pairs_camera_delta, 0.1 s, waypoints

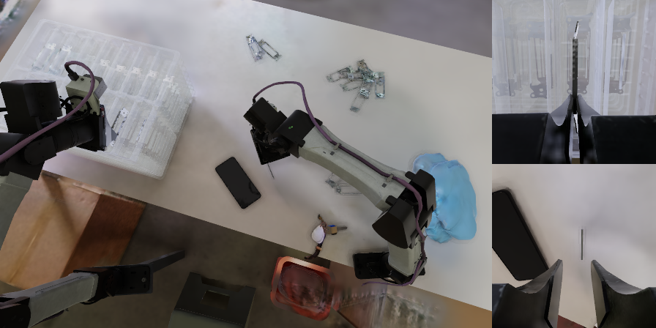R 68 -22 735, -15 3 99, 94 -31 15, 32. L -337 -76 609, 15 -36 92, 97 25 -6, 4. Camera 788, 0 -26 -97

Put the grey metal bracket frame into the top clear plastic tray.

R: position x=+13 y=+12 z=+19 rotation rx=-2.5 ry=+5.3 rz=-2.5 grip=-1 | L: position x=+2 y=+2 z=-2 rotation rx=+1.2 ry=+0.7 rz=+0.6 grip=-4
